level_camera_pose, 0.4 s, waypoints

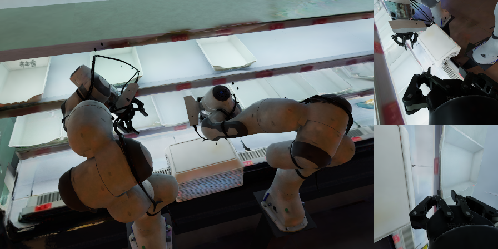R 58 851 1021, -21 80 56, -22 -60 77, 40. L -191 758 844, 61 79 5, -34 32 -89, 88. Camera 1135, 0 67 74, 100 0 0
R515713505479580556478440577040 L452689461561579505466532411088

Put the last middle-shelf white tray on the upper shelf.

R513723512479579558476439575040 L452689461560580506466532411088
